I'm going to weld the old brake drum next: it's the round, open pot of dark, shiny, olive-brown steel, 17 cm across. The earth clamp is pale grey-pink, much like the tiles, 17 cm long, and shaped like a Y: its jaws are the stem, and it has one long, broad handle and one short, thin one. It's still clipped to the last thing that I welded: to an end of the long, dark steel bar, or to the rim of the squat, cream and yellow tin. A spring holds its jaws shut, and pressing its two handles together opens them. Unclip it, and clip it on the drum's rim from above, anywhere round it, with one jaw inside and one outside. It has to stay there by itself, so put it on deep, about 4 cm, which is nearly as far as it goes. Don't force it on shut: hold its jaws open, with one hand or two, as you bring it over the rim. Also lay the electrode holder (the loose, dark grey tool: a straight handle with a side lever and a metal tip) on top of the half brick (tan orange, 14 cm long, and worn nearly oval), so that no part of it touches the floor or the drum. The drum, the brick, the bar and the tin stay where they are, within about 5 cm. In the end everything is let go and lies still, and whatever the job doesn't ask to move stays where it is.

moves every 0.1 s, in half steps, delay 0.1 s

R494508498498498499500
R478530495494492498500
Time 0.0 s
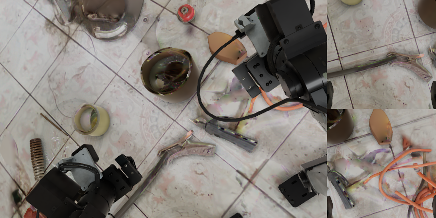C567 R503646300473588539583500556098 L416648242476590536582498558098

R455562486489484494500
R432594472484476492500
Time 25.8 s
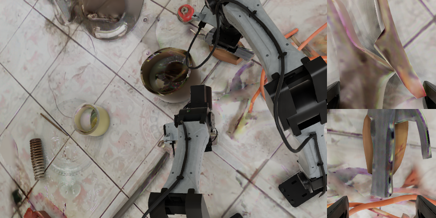C567 R485689333492600504550501587066 L449712271469595498485498599081

L510364510519502480490
L508356512529504475490
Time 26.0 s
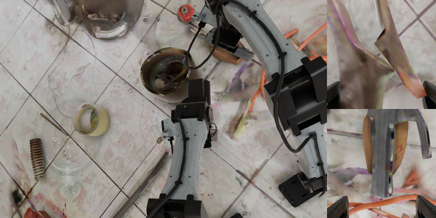C567 R485689333492600504550501587066 L450703273474597502484494599081

L504354517533506470490
L507360519534510468490
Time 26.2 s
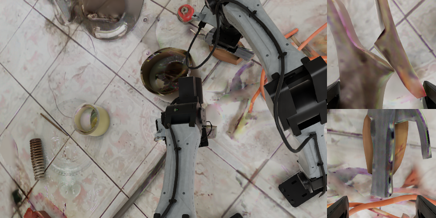C567 R485689333492600504550501587066 L449696274479598508483489598081

L511362522535512467490
L516398516528512476490
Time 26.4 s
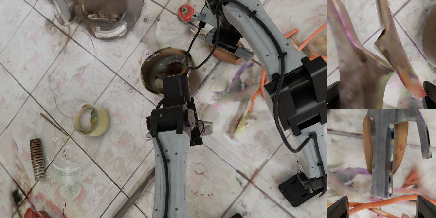C567 R485689333492600504550501587066 L449688276487598514482483597081

L516430508520512485490
L517456501514510493490
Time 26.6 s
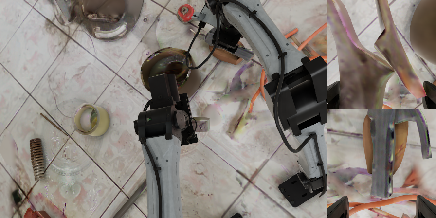C567 R485689333492600504550501587066 L449684276492598518482481597081

L513462503514508496490
L509462508514506499490
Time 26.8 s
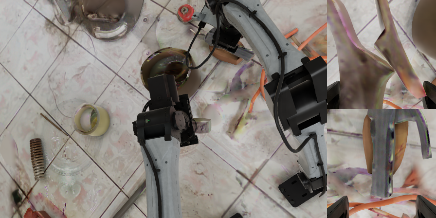C567 R485689333492600504550501587066 L450684276494598517483482597081

L506460508516506500490
L504464508514504502490
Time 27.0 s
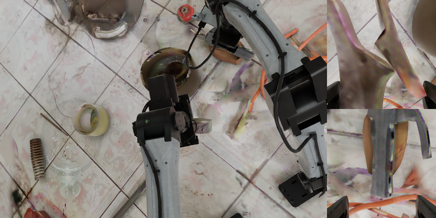C567 R485689333492600504550501587066 L450682276495598520484480597081

L502470510512504502490
L501482508507502501490
